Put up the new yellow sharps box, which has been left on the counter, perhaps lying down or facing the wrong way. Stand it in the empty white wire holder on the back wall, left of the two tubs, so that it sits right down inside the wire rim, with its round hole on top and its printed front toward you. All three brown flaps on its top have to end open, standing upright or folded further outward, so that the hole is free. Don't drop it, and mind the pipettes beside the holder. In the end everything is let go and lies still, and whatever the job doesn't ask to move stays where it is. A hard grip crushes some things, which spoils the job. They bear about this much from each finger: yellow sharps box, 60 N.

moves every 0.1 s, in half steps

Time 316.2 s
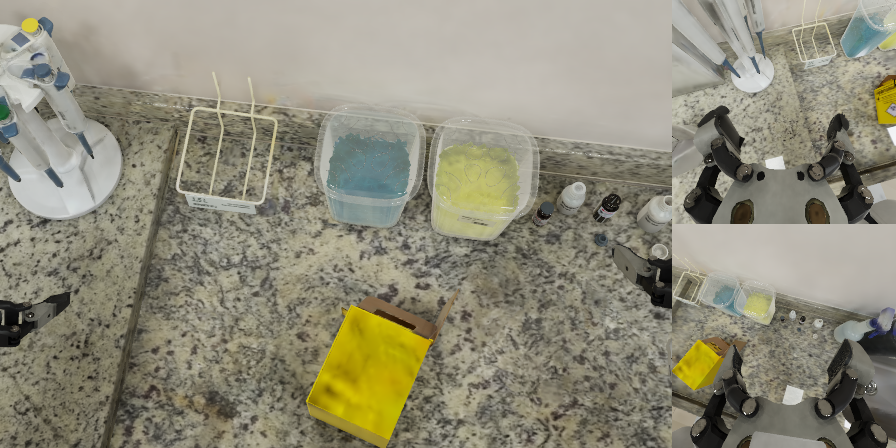C569 R587686322491556582599499512121e609694210 L413708317533558574592497462120e376716209

L512502497499508510500
L525502493498518518500
L551502488498534534500e444432523
L569504484495546547500e432402538
L572508481494550555500
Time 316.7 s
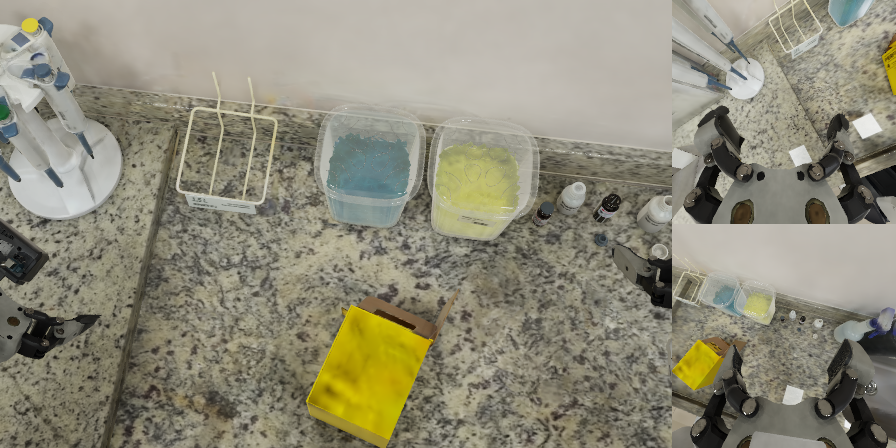C569 R587686322491556582599499512121e609694210 L423709314534569564577519439120e368705215

L573506483496550555500
L577504483498552553500e493426581
L577502485498554551500e512442587
L575502485496556549500
L581500485495558545500
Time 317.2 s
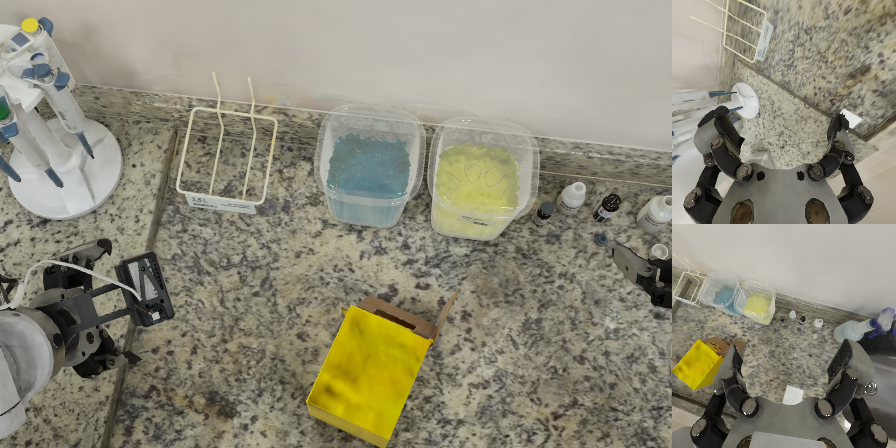C569 R587686322491556582599499512121e609694210 L441711309525585546525540412120e370691235

L585500484495560541500e532424585
L579502485495560541500e533406579
L579502487494562539500
L581502487492564537500
L579506487492564533500
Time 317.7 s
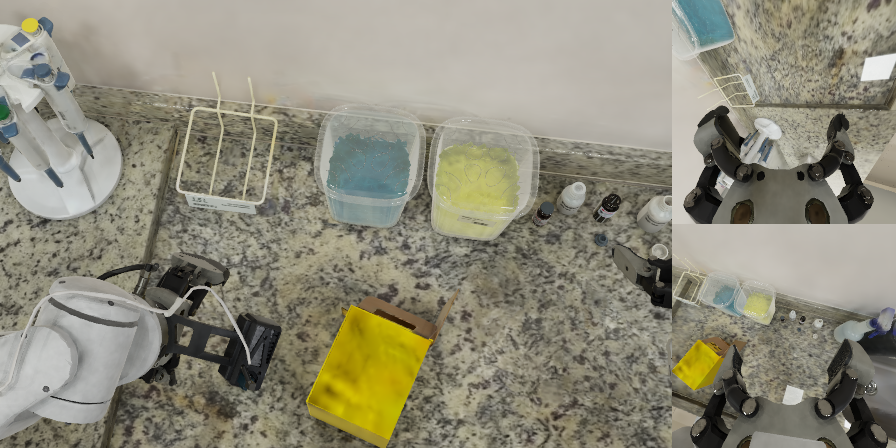C569 R587686322491556582599499512121e609694210 L460713305517594529467533411120e380675253

L577506487492564531500
L579512485491566529500
L575512487493566527500e641196482
L564516495496576533500e675218461
L560520495496590539500e708262454
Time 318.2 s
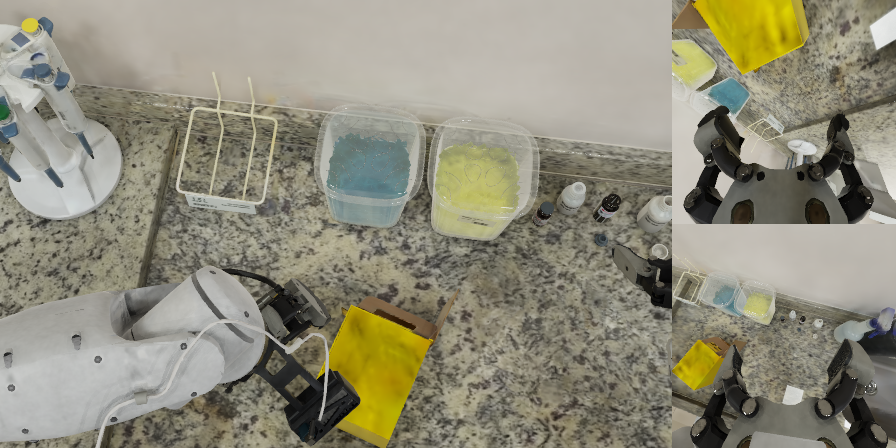C569 R587686322491556582599499512121e609694210 L485716300515598516424522438120e401644261

L556524497495602543500e703330462
L558526493495614547500e702384470
L561532487493622547500e706422472
L568540478492630549500e710454471
L565542474490628550500e702480472
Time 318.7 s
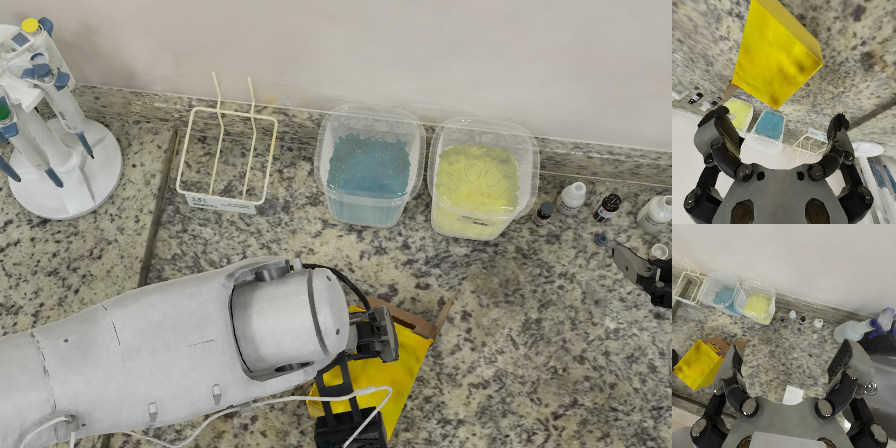C569 R587686322491556582599499512121e609694210 L502721299513599509402514488120e427629260

L559544471491624547500e686508474
L540534477493598541500e643520479
L523524487496564531500e593526487
L512510501499520510500
L502502504
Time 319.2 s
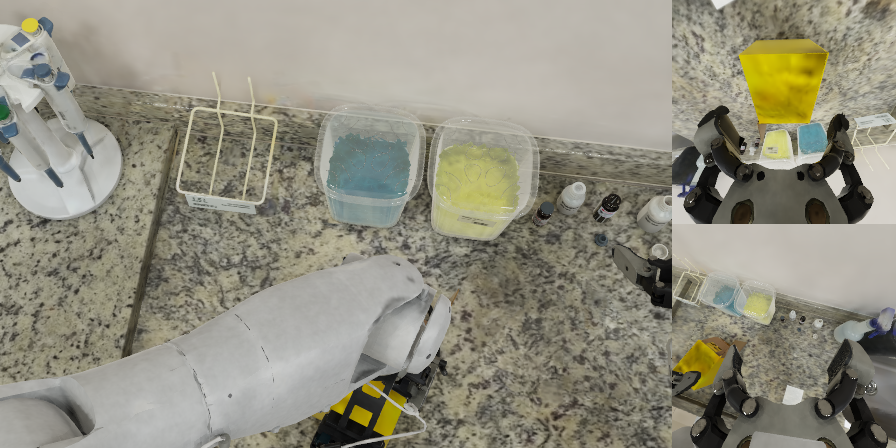C569 R587686322491556582599499512121e609694210 L511726296496600503409495540120e450631257

hold
hold
L500524502
L498542502
L498548500
L498538500
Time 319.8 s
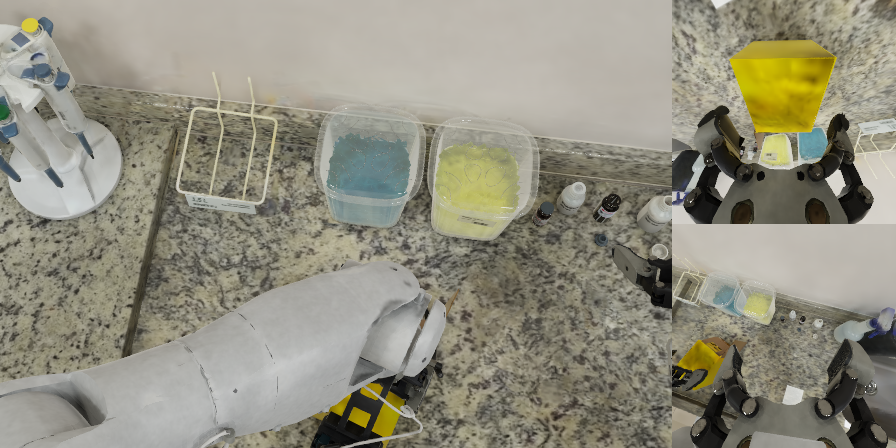C569 R587686322491556582599499512121e609694210 L511732296496600503408495540120e450635258

L500532500
L500524502e493522513
L500518500e491520513
L502514498
L502514498
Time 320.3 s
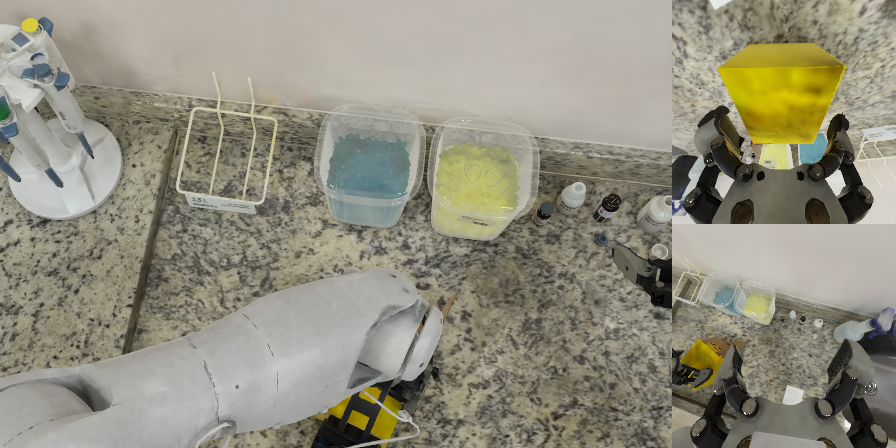C569 R587686322491556582599499512121e609694210 L511738296496600502409495540120e450639261

L500514500
L500514502
L500514502
L500508502502500500494
L500504500502500500494
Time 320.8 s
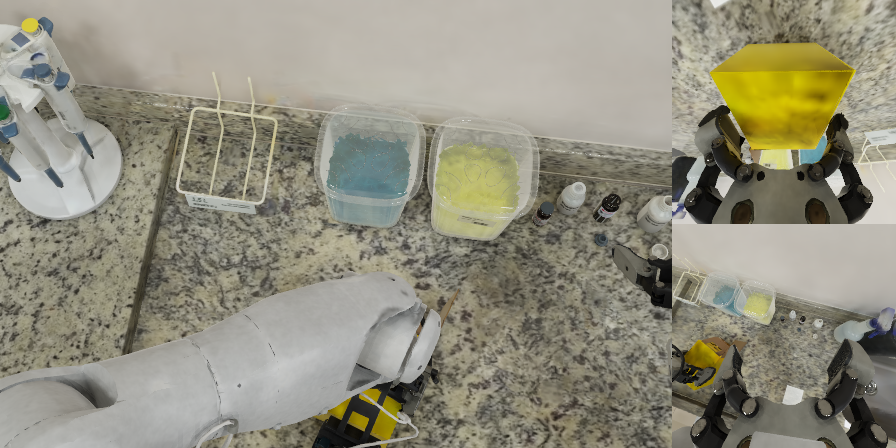C569 R587686322491556582599499512121e609694210 L511741296496600503408495540117e450641261

L500502500500500500488
L500500500500500500488
L500500500500500500494
L500500500500500500494
L500500500500500500494
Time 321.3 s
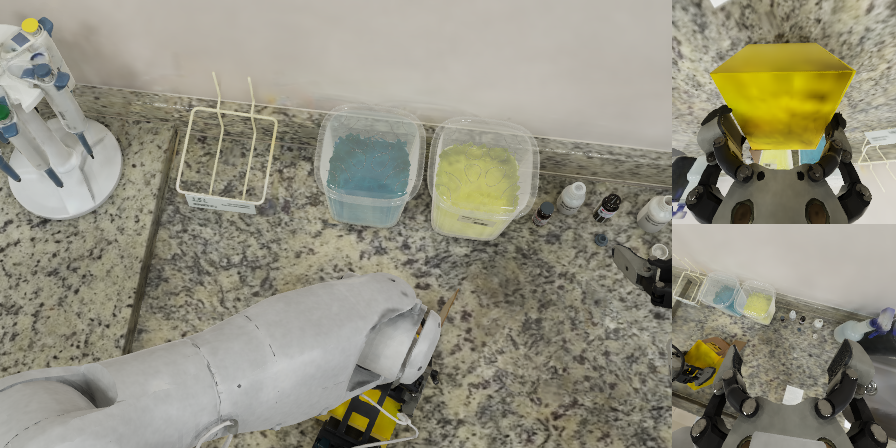C569 R587686322491556582599499512121e609694210 L511741296496600503408495540115e450641261

L500500500500500500504
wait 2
L492500501500484500500
L486500504500468500500
L482500504500460500500
L482502502498460500500
L482504500498460500504
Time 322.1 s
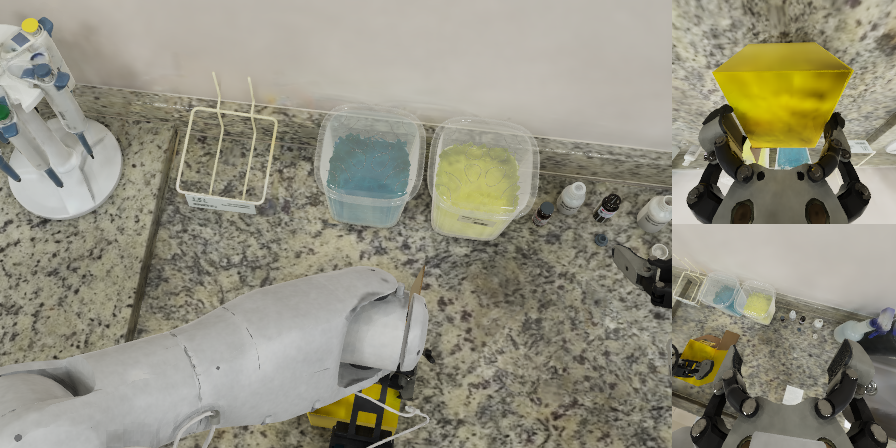C569 R587686322491556582599499512121e609694210 L507740297496600502401495511112e446641263

L482504500498460500500e490494501
L482504498498462500500e494490499
L476504501500462504500
L476506503500464502504
L482506500498468500500
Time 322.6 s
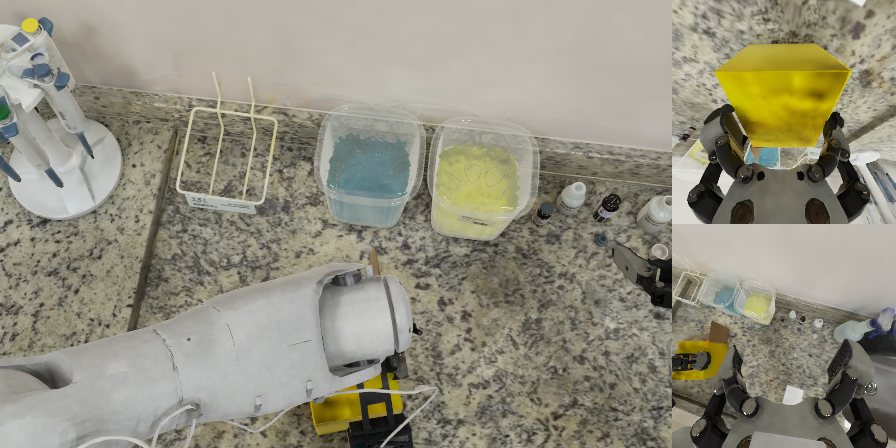C569 R587686322491556582599499512121e609694210 L504739298496600501402496479110e443641264

L484506498498476502500e515478486
L480506500498476504500e518478486
L478506503500472504500
L478506505500476504500
L484506502500488504500
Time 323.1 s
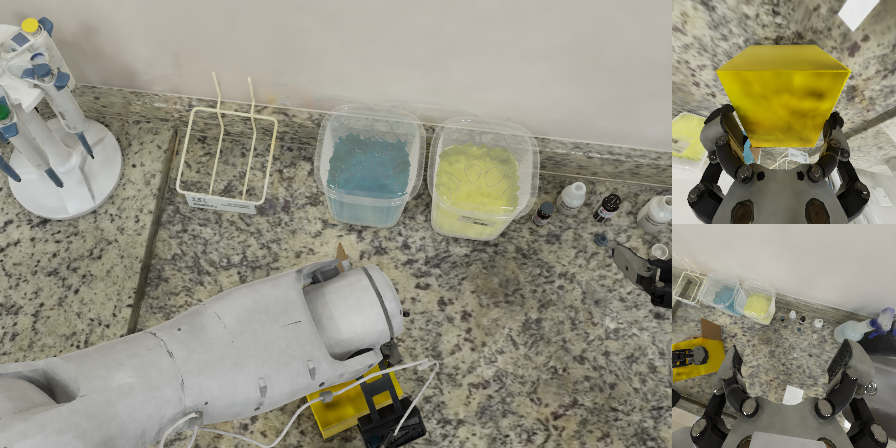C569 R587686322491556582599499512121e609694210 L502739298497600499410497457110e445636261

L488506499e513490492
L492506499e511492493
L492506499
L492506497
L492506497
L492506497
L494506499498500502504
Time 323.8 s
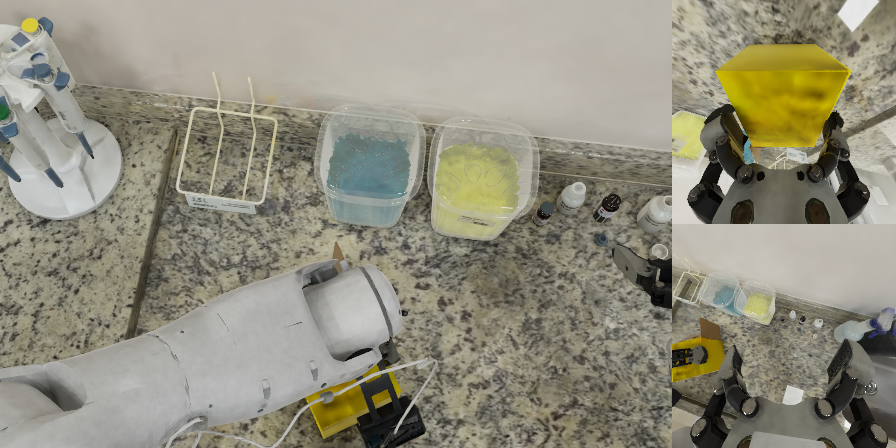C569 R587686322491556582599499512121e609694210 L501739298496600499410496456110e446635260

L494506497
L494506497
L494506497
L494506497
L494506497
L494506497
L494486499503500494514
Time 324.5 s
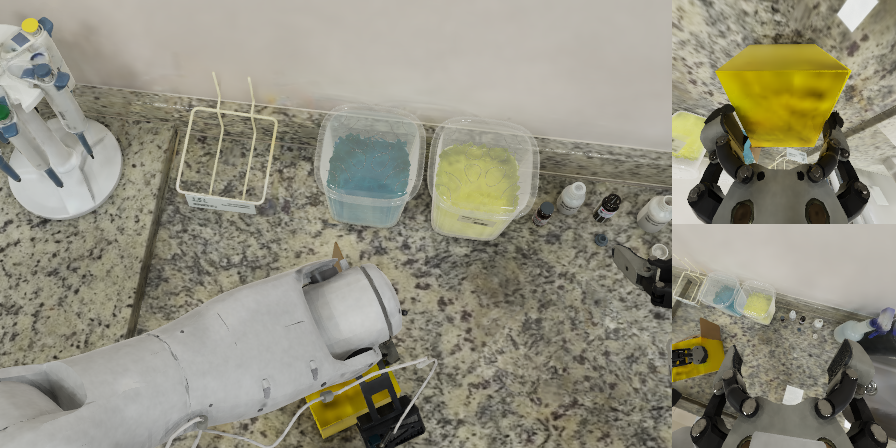C569 R587686322491556582599499512121e609694210 L501739298497600500410497456110e444634260

L494468499508502485511
L480458504518502466509
L469460508524504451500e381440480
L448470506526504449500e361460478
L442478507526504451500
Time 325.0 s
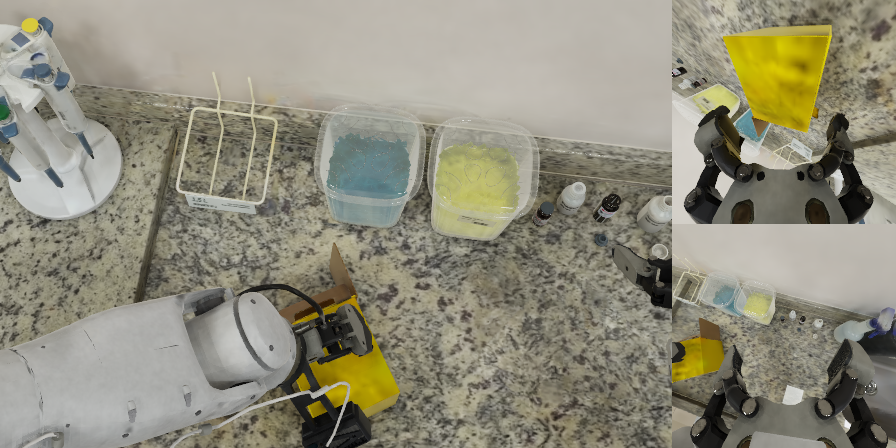C569 R587686322491556582599499512121e609694210 L494732301532593518415536462119e420625257

L444484506524502449500
L446486506524502449500
L447498508524502449494
L447510510524502449494e386580485
L447526514522502449488e405598493
